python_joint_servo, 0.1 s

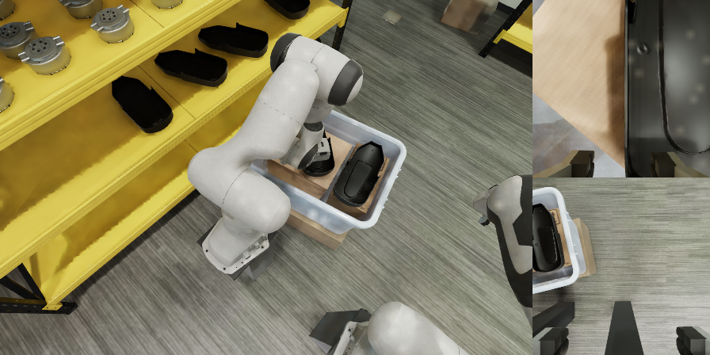R joints 1 -38 0 -158 0 120 46, 332 -246 730, 0 1 -100, -1 -100 -1, 78. L joints 8 56 1 -136 -1 192 4, 389 315 262, -1 1 -100, 77 -64 -2, 39. Camera -146 26 1377, 31 29 -91, 68 -73 0
right.servo_j([0.013, -0.665, -0.005, -2.755, 0.009, 2.090, 0.796])
right.gripper.move(0.078)
left.servo_j([0.140, 0.985, 0.011, -2.371, -0.019, 3.343, 0.070])
left.gripper.move(0.039)

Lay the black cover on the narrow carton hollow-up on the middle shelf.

left.servo_j([0.117, 1.032, 0.023, -2.334, -0.026, 3.369, 0.068])
